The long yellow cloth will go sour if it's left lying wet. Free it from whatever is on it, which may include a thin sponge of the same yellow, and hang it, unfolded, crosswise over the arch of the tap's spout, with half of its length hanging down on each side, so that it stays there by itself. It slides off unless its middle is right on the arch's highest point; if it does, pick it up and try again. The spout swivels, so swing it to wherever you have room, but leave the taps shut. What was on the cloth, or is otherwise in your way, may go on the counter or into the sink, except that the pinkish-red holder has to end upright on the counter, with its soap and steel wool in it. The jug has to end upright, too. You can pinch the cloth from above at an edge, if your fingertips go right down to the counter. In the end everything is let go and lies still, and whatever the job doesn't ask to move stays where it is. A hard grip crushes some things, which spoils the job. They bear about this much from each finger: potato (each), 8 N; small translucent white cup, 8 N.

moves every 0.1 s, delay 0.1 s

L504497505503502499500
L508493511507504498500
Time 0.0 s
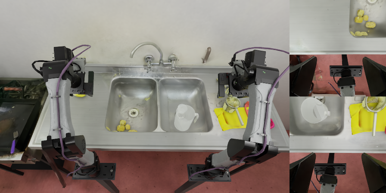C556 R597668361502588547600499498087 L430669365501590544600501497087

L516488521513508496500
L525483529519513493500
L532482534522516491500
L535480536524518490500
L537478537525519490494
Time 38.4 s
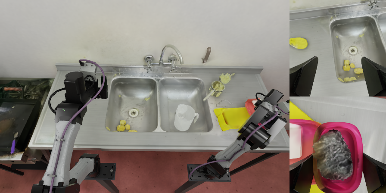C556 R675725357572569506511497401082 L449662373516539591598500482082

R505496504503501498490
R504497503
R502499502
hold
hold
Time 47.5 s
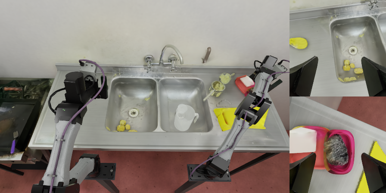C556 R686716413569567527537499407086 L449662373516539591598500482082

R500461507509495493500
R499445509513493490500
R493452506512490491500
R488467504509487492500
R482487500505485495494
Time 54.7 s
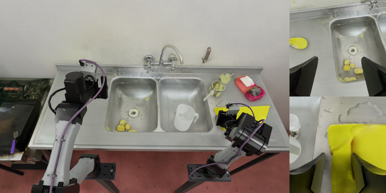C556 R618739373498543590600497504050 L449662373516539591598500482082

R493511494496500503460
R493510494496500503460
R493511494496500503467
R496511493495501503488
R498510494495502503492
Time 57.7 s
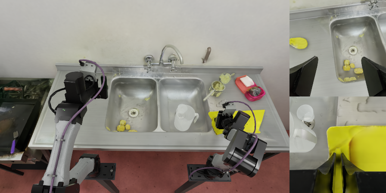C556 R608733367494554584600506504009 L449662373516539591598500482082

R511430516514500495492
R510426511514500495492
R507419507514499496492
R509423509516499495492
R508412509519498495492
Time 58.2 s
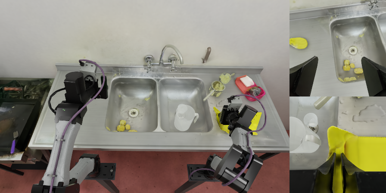C556 R609717366495552585600505502009 L449662373516539591598500482082

R504410504517497496492
R504420505517497496492
R503410504519497495492
R500408499519496496492
R501418501518496495492
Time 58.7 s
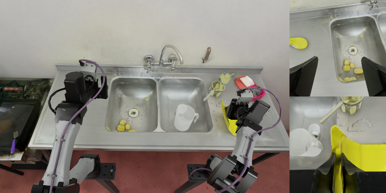C556 R611698365496548588600506501009 L449662373516539591598500482082

R500409500520496494492
R497406496520495494492
R498416498519496494492
R496409500519495493492
R492408499516494494492
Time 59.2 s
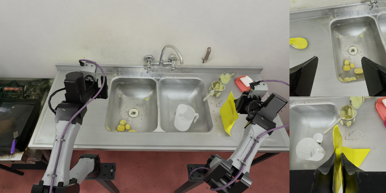C556 R612678363497541591600507500009 L449662373516539591598500482082

R495418500516495493492
R494417502515495493492
R491419502512494494492
R493427503512495494492
R487430508513494493492
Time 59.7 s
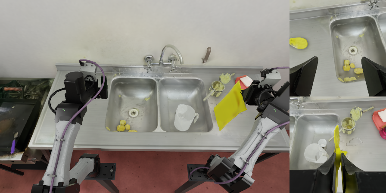C556 R613657363496537593600507502009 L449662373516539591598500482082

R480437512511493494492
R475441525512491494492
R475447531513493493492
R483458522512497493492
R487460525514499493492
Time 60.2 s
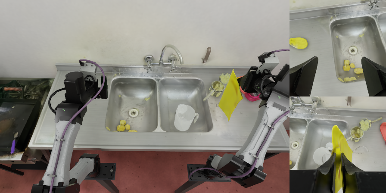C556 R604648371484539591599509513009 L449662373516539591598500482082

R487458529516499492492
R487455529517498492492
R487451535520498492492
R487447539521498492492
R488445536523498492492
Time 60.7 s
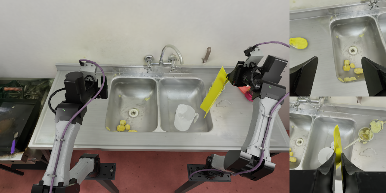C556 R596652380479544587598511518009 L449662373516539591598500482082

R487444539523497493492
R486445541523497494492
R487443538524497495492
R485444540524497496492
R484443541524497496492
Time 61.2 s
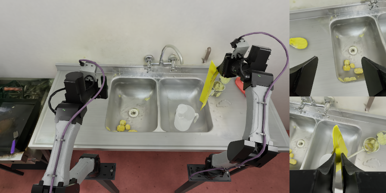C556 R588653392474546585597509524009 L449662373516539591598500482082

R485440539524497496492
R484441540524497497492
R485442538523497498492
R485442537524497499492
R489443529523498499492
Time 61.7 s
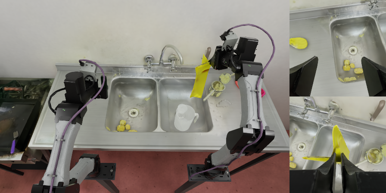C556 R581653404470545584595508530009 L449662373516539591598500482082

R492442525523498499492
R493440524524498499492
R492441524523498499492
R492444522522498500492
R493445521522498500492
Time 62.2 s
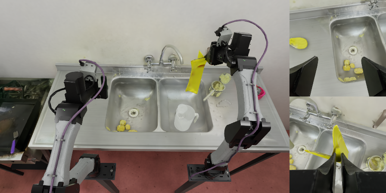C556 R577653411468545584594507533009 L449662373516539591598500482082

R494445518522499500492
R494444518522499500492
R494443518522499500492
R495444518522499500492
R497445515521499500492
